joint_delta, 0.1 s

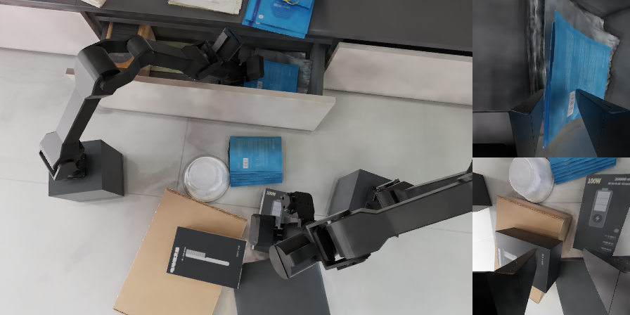R joints 43 79 49 -39 15 115, -102 -124 251, 6 43 -90, 3 -90 -43, 49. L joints 29 138 83 5 15 -58, 345 -34 111, 24 -63 -74, 1 -76 65, 34. Camera -114 -33 970, 23 2 -97, 11 -99 1

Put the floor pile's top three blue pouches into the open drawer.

R500500500500500500501 L519449439499500519499
